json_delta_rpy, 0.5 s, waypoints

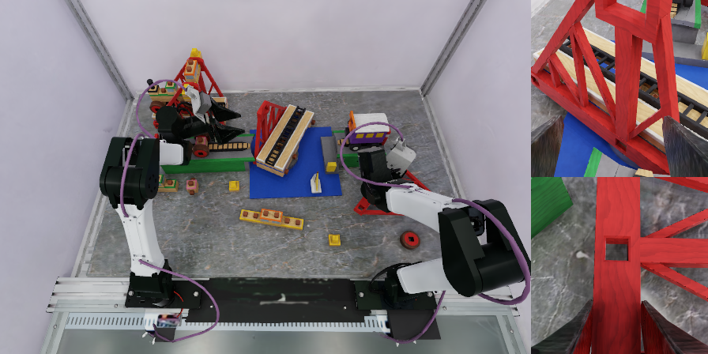R 322 -321 51, 62 -52 -59, -64 -76 -1, 28. L 464 114 165, 25 -96 9, -97 -25 0, 60. Camera -110 4 850, 49 3 -87, 1 -100 -3

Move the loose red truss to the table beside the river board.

{"right": {"position": {"x": -0.8, "y": -13.3, "z": -10.0}, "rotation": {"roll": -4.0, "pitch": -4.4, "yaw": -4.4}, "grip": 0.17}, "left": {"position": {"x": 0.3, "y": 0.0, "z": 0.4}, "rotation": {"roll": 0.0, "pitch": -0.2, "yaw": 0.2}, "grip": 0.70}}
